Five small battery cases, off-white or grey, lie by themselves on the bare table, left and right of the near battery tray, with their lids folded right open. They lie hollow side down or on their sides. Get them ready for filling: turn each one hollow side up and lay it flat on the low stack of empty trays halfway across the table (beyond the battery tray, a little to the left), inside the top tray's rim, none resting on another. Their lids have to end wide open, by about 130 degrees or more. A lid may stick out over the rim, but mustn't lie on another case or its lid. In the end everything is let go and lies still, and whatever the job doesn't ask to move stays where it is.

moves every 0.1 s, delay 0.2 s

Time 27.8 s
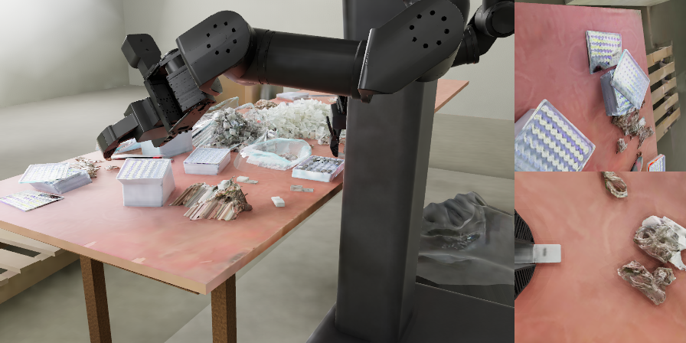C518 R557599580499591541600500502017e635509540 L439566470444562555570500571095e555515416

R500500499500500500495
R500501500500500500505
R500500500
R501494500 L505495505503500497500
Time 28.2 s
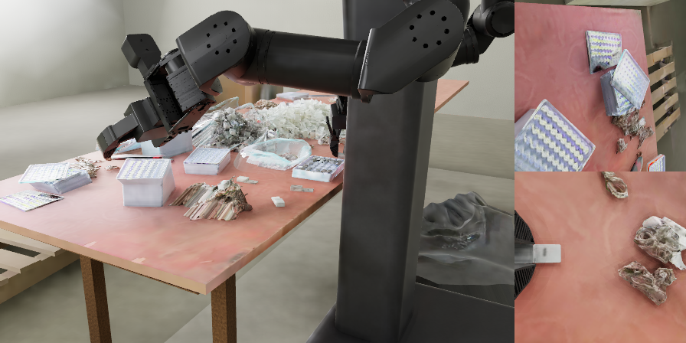C518 R557598580499591541600500502017e636508542 L440566471445562555570499571095e555515416

R501488500 L509491511506500494500
R498483499498498504500 L516487522510500489460e495499495
R496482499495496507500e518485519 L523486530513500486460e494500496
R492474498492493512500e525477525 L528486535514500484460
R486467495490492516500 L529488538515499483460
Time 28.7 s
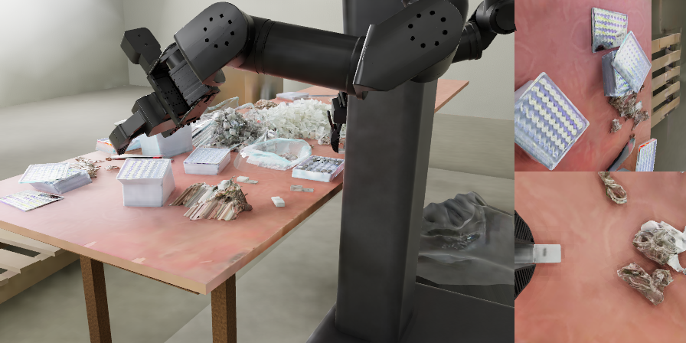C518 R556592578490593535599508507017e641503546 L449562480456562565568475569068e554516418

R482465491489491518500 L529487540516500483474e498507515
R479465489488490520500 L529487539516500483485e498506514
R477466488488489520500 L530489536515499482494
R476468487488489519500 L530488538516499482500
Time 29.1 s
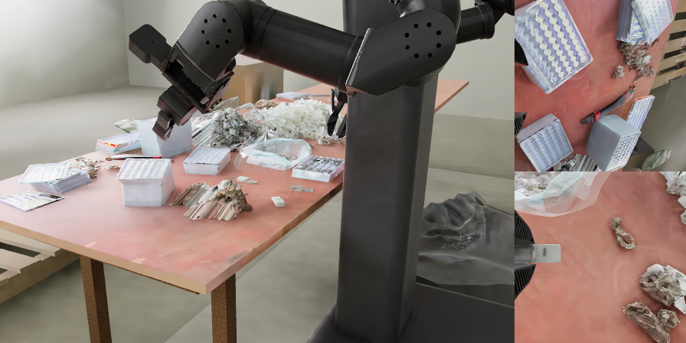C518 R547579573460591514591538516017e650492557 L463558497472555578556443560036e555518424

R475470486487489519500 L529487538517499482500e502503512
R474471486488489519500 L530490536516499482500
R474473487488490519500 L531494533515500481500
R473475486487490519500 L534493537516500481500
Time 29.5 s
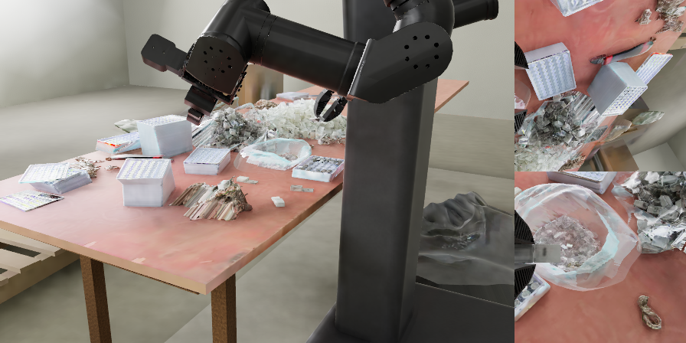C518 R536566565435575489573566519017e652485567 L476552513484541590537418543035e556519429

R472476486488489519500 L533493537516500481500e506496495
R471476485488489520500 L535493537516500480500
R470478484487490520500e480519516 L534494535514500481500
R470479483487490519500 L533492536514500482500e506497499
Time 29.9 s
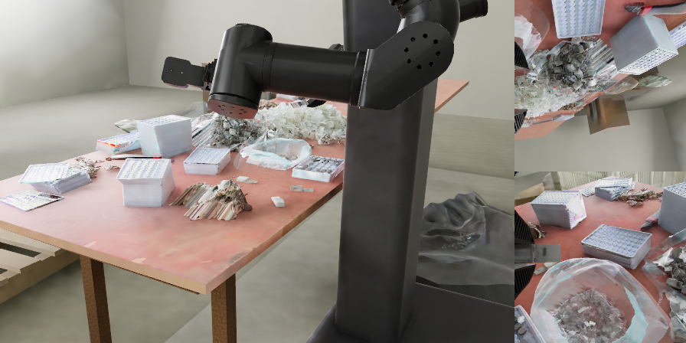C518 R524555558420548465546588513017e647488575 L489548528493522597512403522035e558518429

R470480483488490518500 L527494529512500485500e503498497
R470482483488490518500 L523498523509501488500
R475487485491492515500 L514499515506501493500
R480492487493494512500 L508499510504500496500e495500492
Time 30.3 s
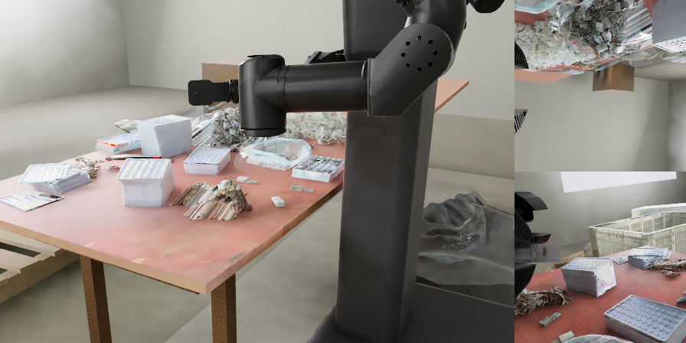C518 R512546550417517447520598501017e637496580 L499545539496507600493401507035e559518428

R488496490495496507500 L502499505e491499484
R492499494497497504500 L504501502
R496499497 L503502500
R498500499 L501502500e497499495
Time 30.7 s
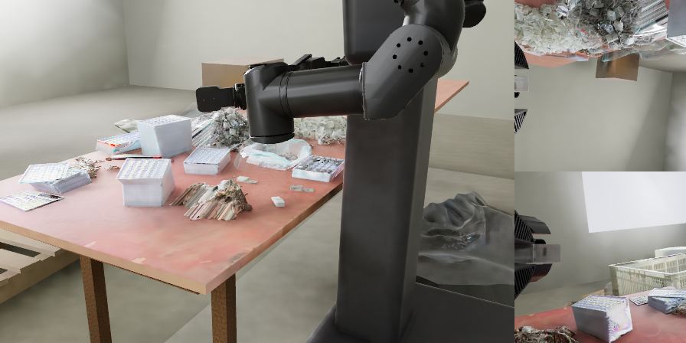C518 R508544547419505441510599495017e630502581 L500545541495505600490401504035e558518427

Le497500495
hold
hold
hold
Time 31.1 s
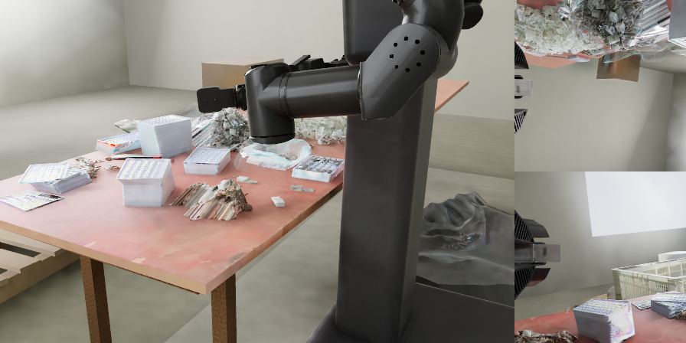C518 R508544547419505441510599495017e630503581 L500545541496505600490401505035e557518426

hold
hold
hold
hold
hold
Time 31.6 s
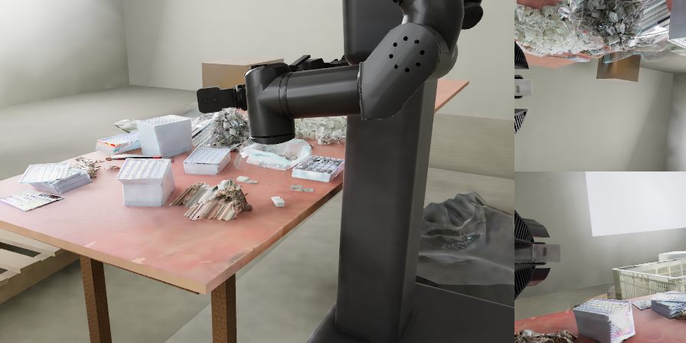C518 R508544546419505441510599495017e629503581 L500545541495505600490401505035e557518425

L503500503
L507500506
L508499509e496499491
L507499509e491499487
L507500506
L504498506
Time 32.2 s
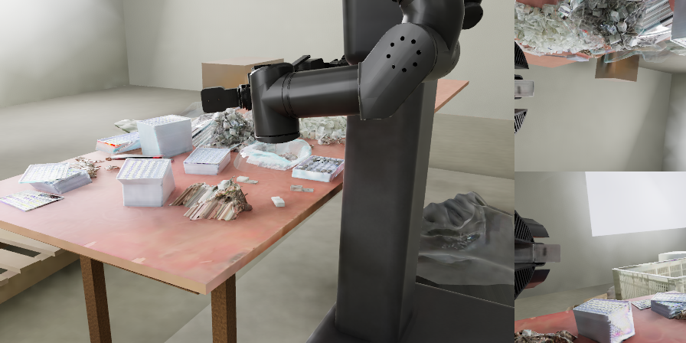C518 R508544547419505441510599495017e629503581 L502546543495505600490401505035e556517424

L502499506e490500491
L501499506e486500487
L504500506
L503499506
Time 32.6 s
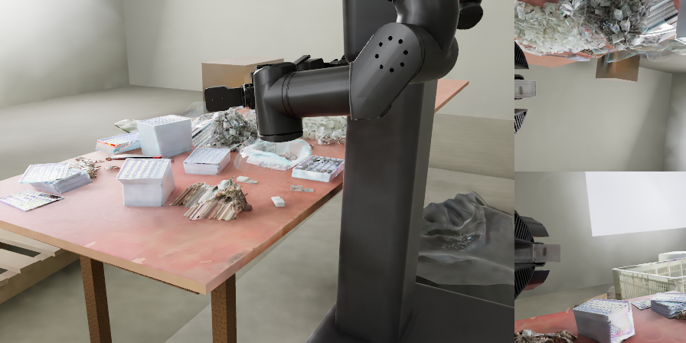C518 R508544547419505441510599495017e629503581 L504545546495505600490401504035e553517421

L501500504499500500477e489500492
L499500502499500500477e486499489
L502499501500501500482
L501499501500500500493
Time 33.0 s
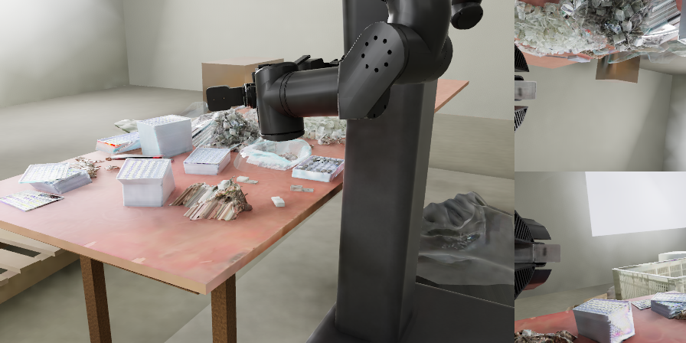C518 R508544547419505441510599496017e629503581 L504546547495506600490401505019e550517419

L501499501500500500495
L502499501500500500495
L502499501500500500495
L501499501500500500505
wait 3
R500500500500500500518
R501500500500500500518 L501500500
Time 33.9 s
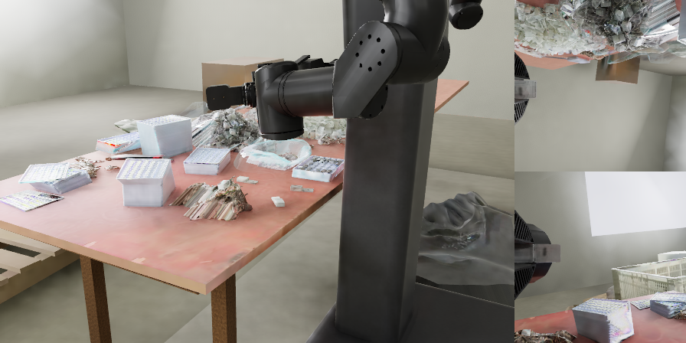C518 R508544547419505441510599495019e629503581 L504545547495506600490401505017e549517418

R500500501500500500514
R500500502500501500505 L497501498e488499491
R502501507 L495501493e485497487
R505501511 L495500491
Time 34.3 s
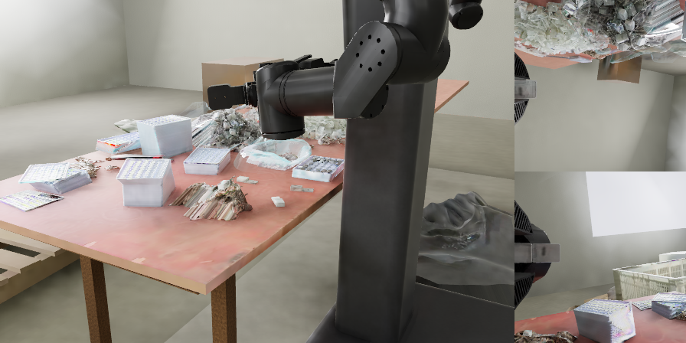C518 R508544546419505441510599495034e630502581 L504545547495506600489401505017e548517417

R506502511 L491502490496500502500
R507503509 L489504490491499504500
R510507510 L482509492484497507500
R513510513 L477514494479496509500
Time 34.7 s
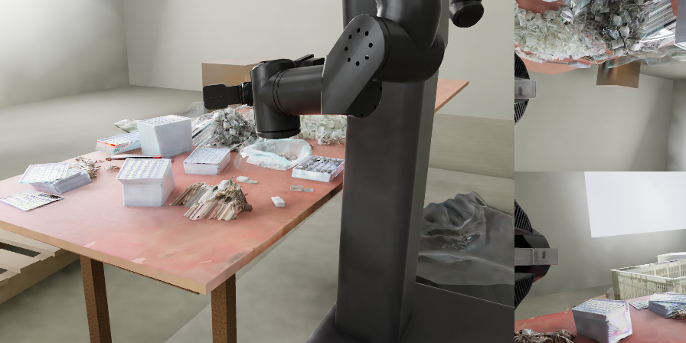C518 R510544550419504442509599495034e631501582 L502546544495512599492401512017e545516414

R512510511 L473516498476496511500
R510509509 L471517502475496512500
R507506506 L472515507476496512500
R504505505 L474516508476496512500
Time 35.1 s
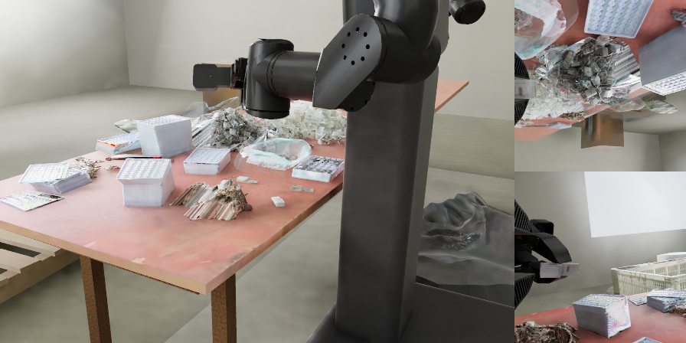C518 R514547553419504442509599495034e632499583 L492556542486546588506412547017e543518416

R502503503 L475516510475497512500
R501502502 L476518511475497511500e469513533
L477519512475497511500e466510536
L478521512474497512500
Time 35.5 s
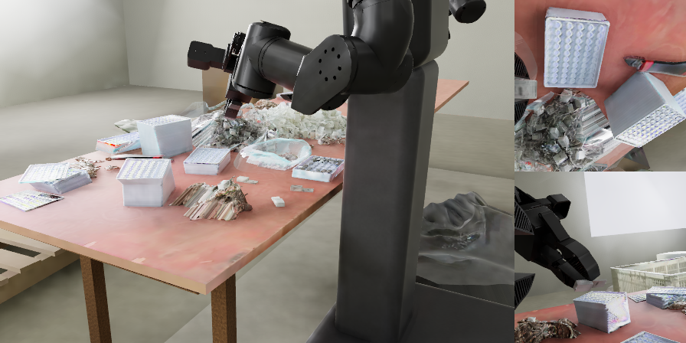C518 R515548554419505442509599495034e632499584 L481564544471572563515438577017e537523429

L480521512476497511500
L482522511477497510500e472501542
L487520508481498508500e472498533
L490516507484499507500
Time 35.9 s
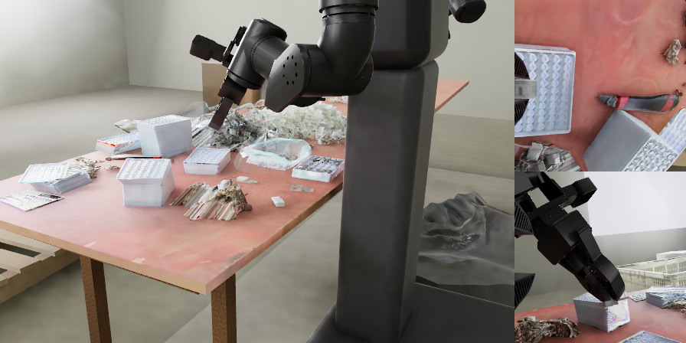C518 R515548554419505442510599495034e632499584 L472574547454584529518477596017e526525447

L494512503489499505500
L497508502494499503500
L498505499e489498501
L499502499e489499497
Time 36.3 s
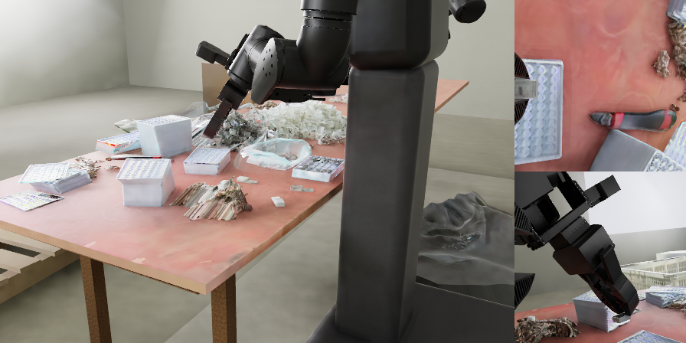C518 R515548554419505442510599495034e632499584 L471578549448584517518492598017e521524455

L497501498
L499502498
L499502498
L498502498
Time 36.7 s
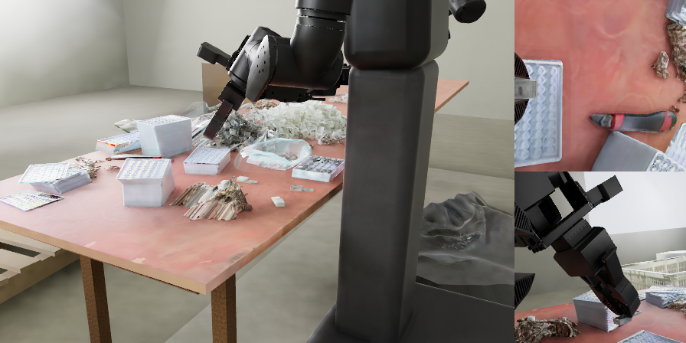C518 R515548554419505442510599495034e632499584 L471578549448584517518492598017e520524456

L499501498
hold
hold
hold
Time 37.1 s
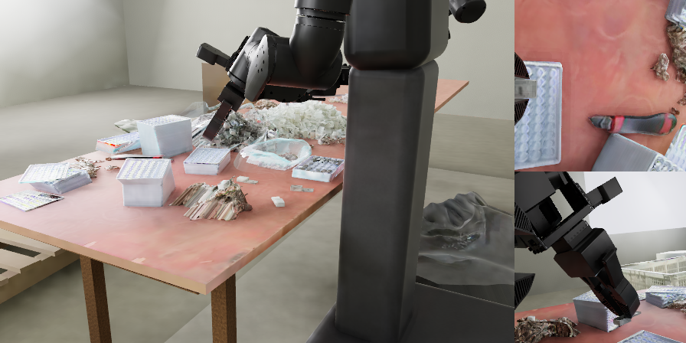C518 R515548554419505442510599495034e632499584 L470579549448584516518492598017e519524456

L494502501
L487504501
L483506501499500500500
L484507501e481495503
L485508502498501500500e480495503
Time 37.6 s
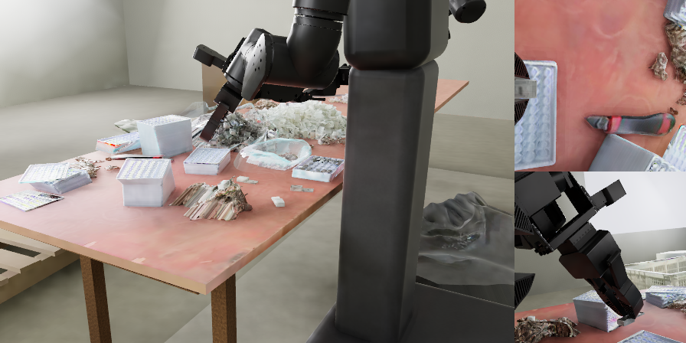C518 R515548554419505442510599495034e632499584 L466581549448584516518492598017e516523456

L484508501
L487510502
L490512501498501500500
L493507500e488496503
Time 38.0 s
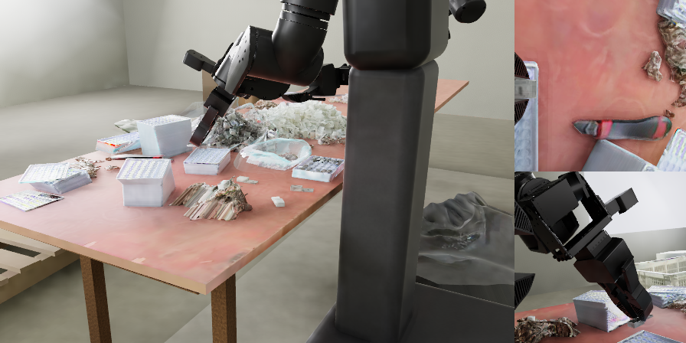C518 R515548554419505442510599495034e632499584 L461585550448584515519494598017e511522458

L495505501e487496502
L494507500
L496507501499500501500
L497506500
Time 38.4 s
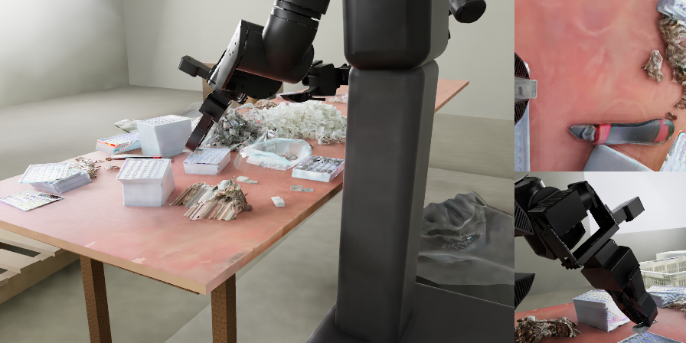C518 R515548554419505442510599495034e632499584 L459587550448584515520495598017e508521459

L499506502e492497503
L499505501e490496501
L497504500
L498505500
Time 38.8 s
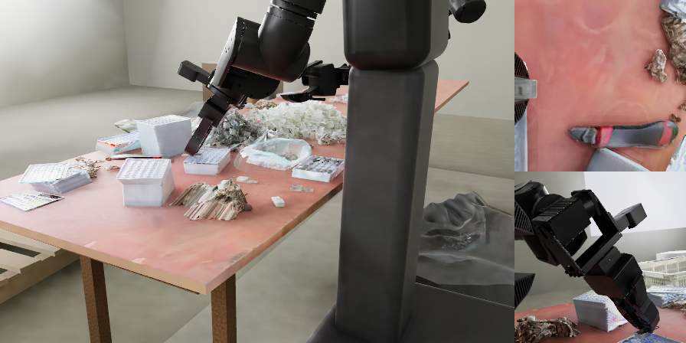C518 R515548554419505442510599495034e632499584 L458589550448584514519496598017e506520460

L499504500499500500514
L500502500499501500508
L500500501500501500505e493497500
Le494498500
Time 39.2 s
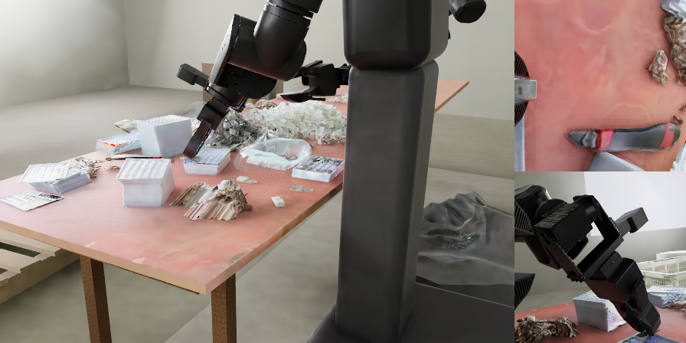C518 R515548554419505442510599495034e632499584 L458591550448584513519497598025e505519460

L498499501
hold
hold
hold
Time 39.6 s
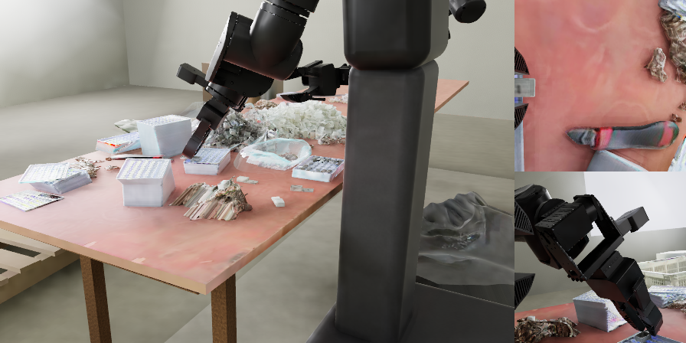C518 R515548554419505442510599495034e632499584 L457591551448584514520497598025e504519460

L501494500
L500487500
L504481497499502499500
L508478494499505497500
L524485484498508495525
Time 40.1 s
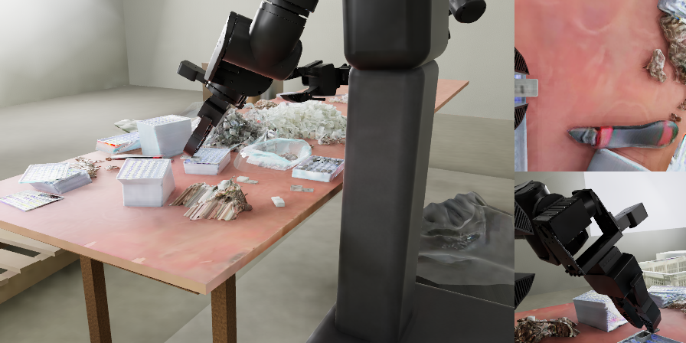C518 R515548554419505442510599495034e632499584 L460586549450585513522498598025e503519456

L540493474497511493525
L553502472496513492519
L555504475496513492508
L548506482497511493500
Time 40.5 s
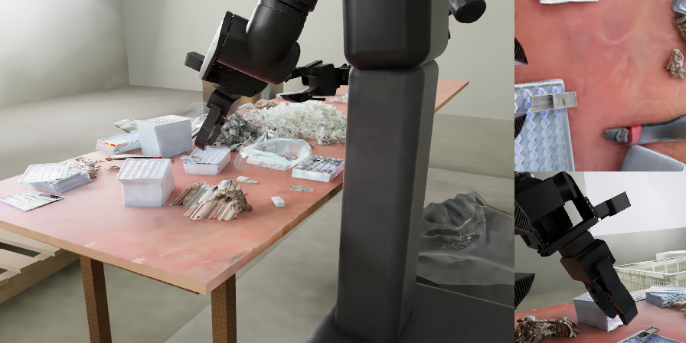C518 R515548554419505442510599495034e632499584 L473583540459590515534500594047e502519448

L537508486498509494500
L522509492498506496500
L511509496499503498500
L504505499
